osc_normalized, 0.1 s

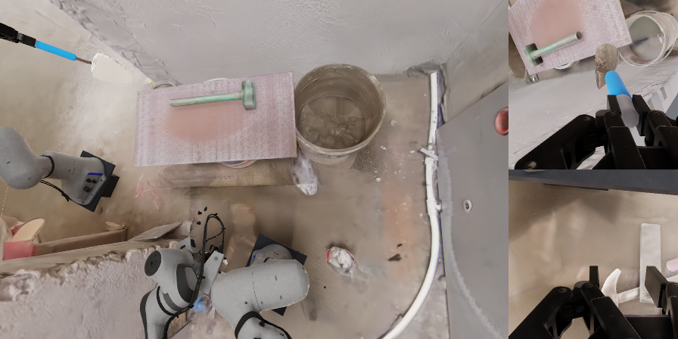R -95 -284 132, -5 -32 -95, -100 -5 7, 51. L 367 401 605, 18 -63 -76, 4 77 -63, 20. Camera 225 -518 1149, 7 25 -97, 39 -90 -20

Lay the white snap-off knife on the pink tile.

[-0.065, 0.003, -0.058, 0.024, 0.012, -0.019, -0.13, 0.007, 0.046, -0.019, -0.005, -0.007, -0.004, 1.00]
